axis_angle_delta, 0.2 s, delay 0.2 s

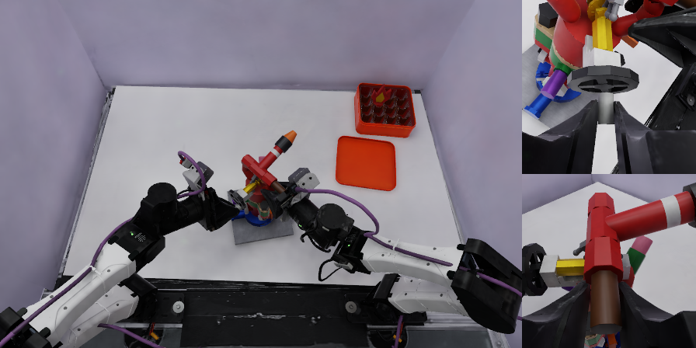R 239 -11 217, 74 67 1, 67 -74 -1, 23. L 198 79 190, 51 -81 -28, -66 -58 47, 14. Camera -166 15 965, 51 0 -86, 0 -100 0

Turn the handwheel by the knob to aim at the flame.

right position: 0.0 0.0 0.0; gripper: 0.0
left position: -0.6 -0.4 1.8; rotation: -0.78 -0.05 0.62 2.5; gripper: 0.0
